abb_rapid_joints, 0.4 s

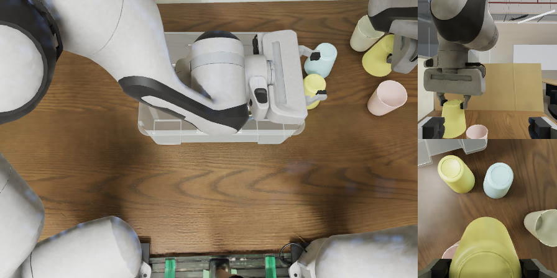R joints -7 8 -9 -134 2 142 -48, 493 -397 201, 0 0 -100, 97 -26 0, 59. L joints 25 32 -62 -134 -113 128 -147, 382 -192 257, 4 -100 0, -100 -4 0, 78. Camera 30 38 891, 32 -1 -95, 0 -100 1
T_ROB_R: MoveAbsJ [-7.2,8.1,-9.3,-134.1,1.8,141.8,-47.9], vmax, fine, tool0;
T_ROB_R: g_MoveTo 59.3;
T_ROB_L: MoveAbsJ [24.7,31.8,-61.5,-134.4,-113.2,127.6,-147.4], vmax, fine, tool0;
T_ROB_L: g_MoveTo 77.5;

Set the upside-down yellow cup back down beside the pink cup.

T_ROB_R: MoveAbsJ [-7.8,13.7,-9.5,-129.1,3.2,142.2,-46.4], vmax, fine, tool0;
T_ROB_R: g_MoveTo 54.1;
T_ROB_L: MoveAbsJ [24.6,31.7,-61.5,-134.5,-113.2,127.6,-147.3], vmax, fine, tool0;
T_ROB_L: g_MoveTo 78.0;
